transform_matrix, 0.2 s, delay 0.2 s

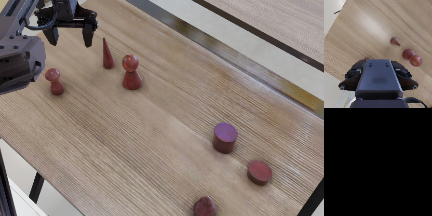R 312 247 111, 1 2 -100, 60 -80 -2, 50. Camera 31 -188 586, 45 37 -81, 63 -78 0
matrix: 0.797 0.605 0.006 0.312 0.604 -0.796 0.025 0.247 0.019 -0.016 -1.000 0.111; gripper: 0.050

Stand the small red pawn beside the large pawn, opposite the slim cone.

matrix: 0.791 0.612 0.003 0.272 0.612 -0.790 0.023 0.256 0.016 -0.017 -1.000 0.103
